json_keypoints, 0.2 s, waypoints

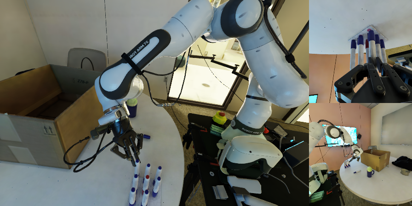R 492 259 116, -56 48 -68, -67 -75 2, 17. Camera 445 532 553, 4 -85 -53, -98 -13 14
{"arm": {"points": [558.7, 201.3, 196.7, 504.0, 272.9, 115.3, 479.6, 245.5, 115.9]}}

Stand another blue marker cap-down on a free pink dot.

{"arm": {"points": [553.8, 206.9, 192.4, 496.4, 272.9, 109.6, 482.8, 258.2, 109.8]}}
